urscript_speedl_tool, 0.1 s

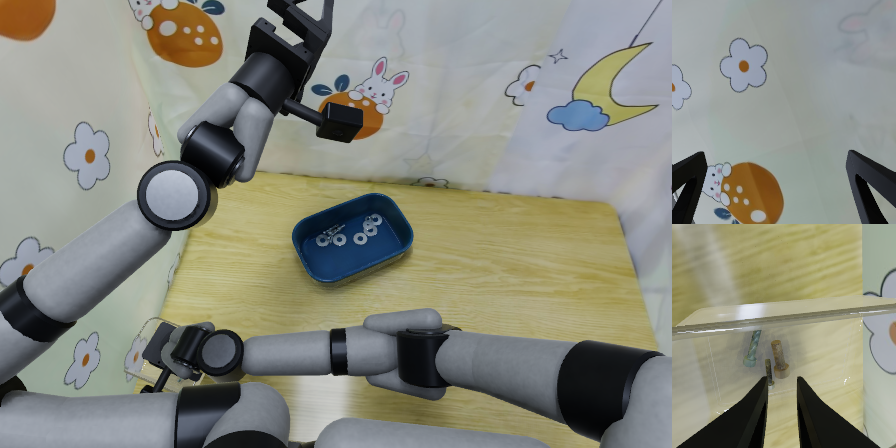R -289 793 206, -30 95 11, -89 -32 33, 18. L -27 283 449, 46 -8 88, -32 91 25, 89. Camera 830, 0 84 54, 100 0 0

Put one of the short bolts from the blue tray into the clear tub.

speedl(in_tool([-0.036, -0.011, -0.167, -0.01, -0.04, 0.03]), a=5) # right
rq_move(204) # right
speedl(in_tool([0.000, 0.000, 0.000, 0.00, 0.00, 0.00]), a=5) # left
rq_move(3) # left
